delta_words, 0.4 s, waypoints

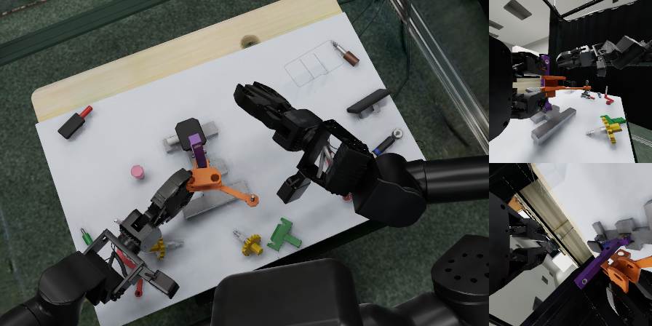R 12 842 390, -67 27 69, -66 -65 -38, 15. L -103 925 233, 63 10 77, 0 99 -12, 38. Camera 1046, 1 96 28, 100 -1 0

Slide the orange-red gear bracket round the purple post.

R right 0 tipaway 0 open 1 L left 4 up 2 away 9 ccw 1 tipright 1 close 38
